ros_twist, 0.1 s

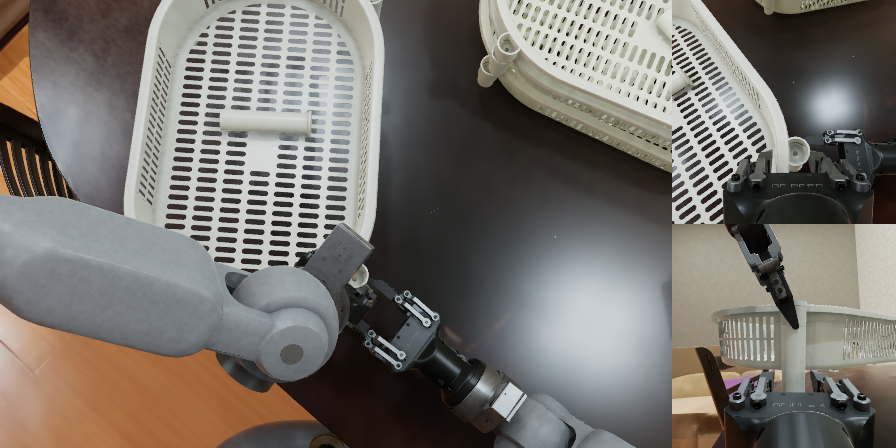R 337 -24 138, 57 81 11, 82 -57 -6, 43. L 344 -24 203, 31 -21 -93, -59 -81 -2, 42. Camera 171 -17 1194, 23 1 -97, 6 -100 0

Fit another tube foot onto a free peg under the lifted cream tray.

right_twist: {linear: {x: -0.092, y: -0.126, z: -0.007}, angular: {x: -0.04, y: 0.01, z: 0.02}}
right_gripper: {position: 0.044}
left_twist: {linear: {x: 0.000, y: 0.000, z: 0.000}, angular: {x: 0.00, y: 0.00, z: 0.00}}
left_gripper: {position: 0.000}
